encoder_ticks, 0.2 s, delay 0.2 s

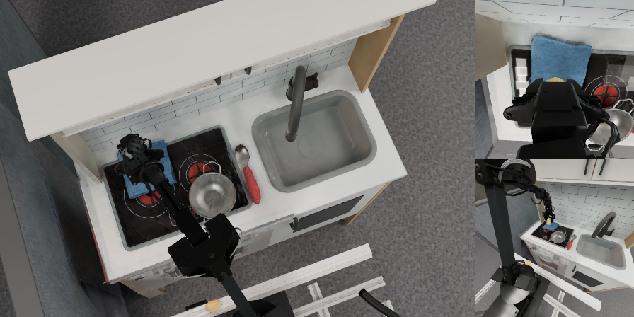R joints 16 28 -1 3 61 11, 372 121 127, 3 1 -100, 9 -100 -1, 34. Camera 2 39 1325, 26 -9 -96, -31 -95 0
2227,2371,2031,2083,2740,2178,34

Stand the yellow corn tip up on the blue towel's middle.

2202,2440,1956,2082,2761,2161,23
